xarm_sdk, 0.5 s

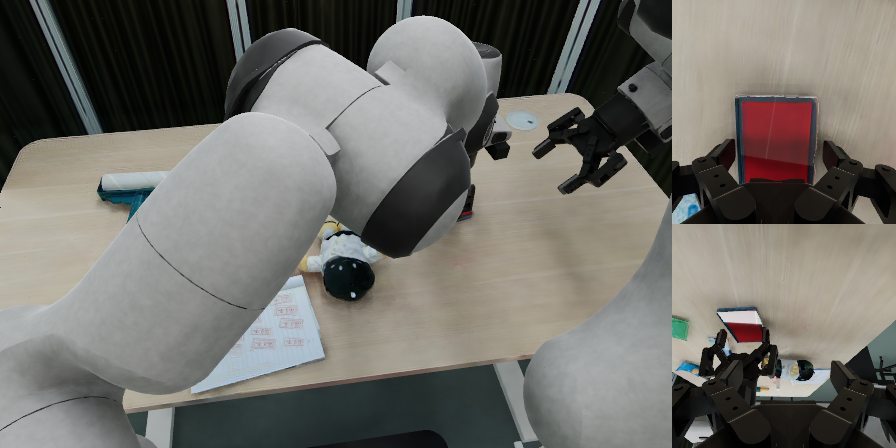R 479 -367 161, -10 70 -71, -99 -14 0, 85. L 548 -220 29, 1 -1 -100, -98 -22 0, 85. Camera -138 40 740, 67 -4 -74, -7 -100 -1
right.set_servo_cartesian([478.6, -367.5, 161.0, -179.8, 44.7, -81.7])
right.set_gripper_position(848)
left.set_servo_cartesian([547.6, -219.9, 28.7, -179.7, -0.5, -77.2])
left.set_gripper_position(848)

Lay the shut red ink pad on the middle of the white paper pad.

right.set_servo_cartesian([478.6, -367.1, 160.9, -179.8, 44.7, -81.8])
right.set_gripper_position(850)
left.set_servo_cartesian([551.3, -223.8, 25.6, -180.0, -0.1, -76.9])
